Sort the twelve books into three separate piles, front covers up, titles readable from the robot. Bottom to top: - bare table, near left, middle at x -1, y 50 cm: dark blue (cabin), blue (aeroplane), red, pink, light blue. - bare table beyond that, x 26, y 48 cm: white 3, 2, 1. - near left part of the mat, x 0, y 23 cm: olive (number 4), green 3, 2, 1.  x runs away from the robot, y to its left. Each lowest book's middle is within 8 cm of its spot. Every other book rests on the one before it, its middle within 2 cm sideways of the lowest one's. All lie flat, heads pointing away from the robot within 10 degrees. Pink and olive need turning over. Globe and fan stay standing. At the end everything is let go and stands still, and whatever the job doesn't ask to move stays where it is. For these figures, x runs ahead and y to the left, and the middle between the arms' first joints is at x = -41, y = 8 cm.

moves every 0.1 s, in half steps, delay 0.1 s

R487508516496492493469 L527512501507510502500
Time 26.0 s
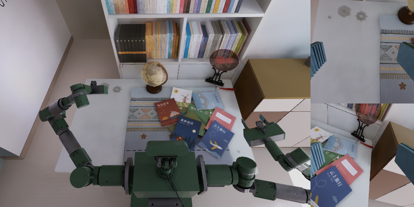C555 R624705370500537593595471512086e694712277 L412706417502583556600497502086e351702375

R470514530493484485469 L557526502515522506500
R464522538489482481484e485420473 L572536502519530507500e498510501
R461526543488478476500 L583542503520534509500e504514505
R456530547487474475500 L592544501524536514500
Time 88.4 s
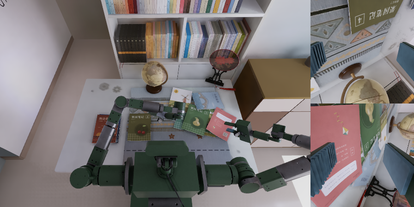C555 R620773391437553557460415534056e682664307 L495765417464576554409459496086e444690389

R518552500 L534464513514506426500e378462516
R506526498 L563472507512514430500
R502506499 L589480504510522434500
L612492497505530446500
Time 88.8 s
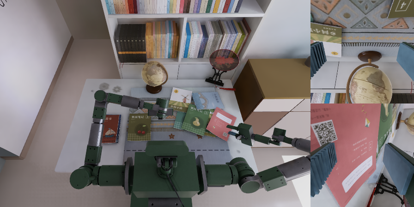C555 R622780390438553557461415536056e686671308 L507759419507578562400507502086e424686393

L626502491501536457500e491526508
L632506489497538466500e508522506
L630506488495538473500
L631510485489536478500
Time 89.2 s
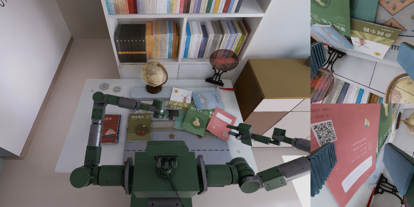C555 R622780390438553557461415536056e686671308 L534759417546570555411537528086e421694395

L631512479483538483500
L633510478478532487500e564532496
L633510478475524489500e582530489
L632508474474518491500
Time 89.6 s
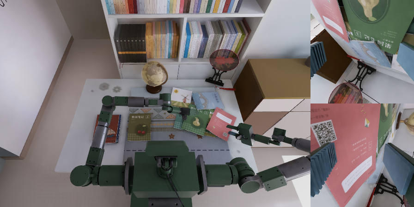C555 R622780390438553557461415536056e686671308 L566761413567569528428553544086e435707395

L633510472474512491500
L623532473474510491500
L612552472475508489500
L573558478482504491500e564554467
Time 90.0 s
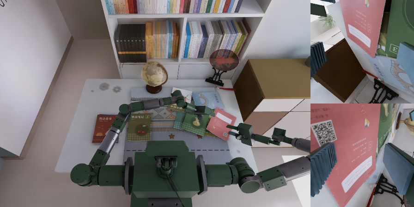C555 R622780390438553557461415536056e686671308 L590765409573567512435564540086e452718391

L538552484488502495500e533532480
L515526496
L503508500
hold
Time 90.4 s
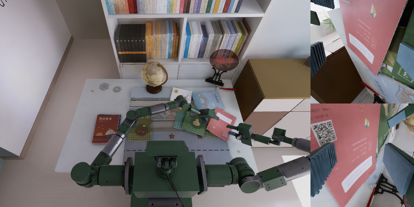C555 R622780390438553557461415536056e686671308 L597774407575566506437569536086e460727386

hold
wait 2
R497510500 L503514497
R495518497 L506528495
R495520497 L505528493
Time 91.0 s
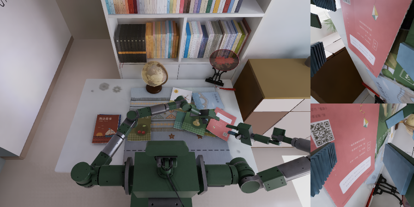C555 R622780391437552558461415535056e687672308 L598775407576565505438570536086e461728386

R495520497 L503524495
R496512498500502500530 L503518497
R500502500500502500530 L502514499
R500500500500500500515 L500500500
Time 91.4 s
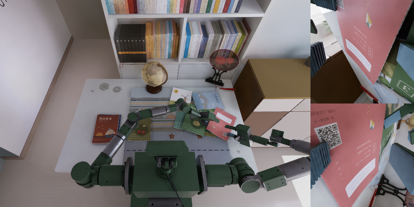C555 R621783391437552558461415535078e689675308 L599780406576565505438570536086e462731385

R500500500 L500500500
R504498499
hold
hold
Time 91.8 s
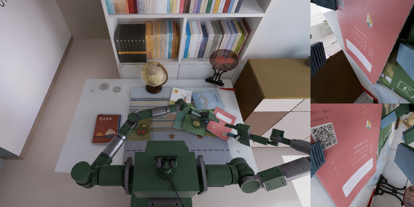C555 R621782391437551558462414535085e689675308 L599780406576565505438570535086e462731385

hold
hold
R500504500500500500469 L500502500
R500508500500500500469 L500504500
R500504500500500500485
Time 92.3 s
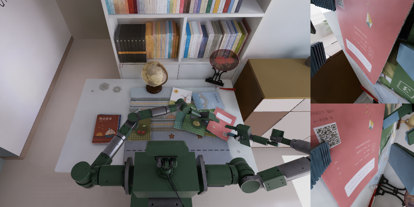C555 R621783390438552558461415535064e689675308 L599780406576565506438570535086e462731385

hold
hold
hold
R498496501500500500530 L502496499
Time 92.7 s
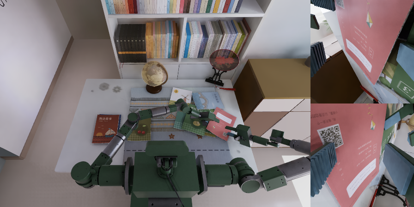C555 R621784390438553558461415535056e689675308 L599780406576565506438570535086e462731385

R498492501500500500530 L503490497
R500494500500500500515 L508494494
L514498491
L515498490
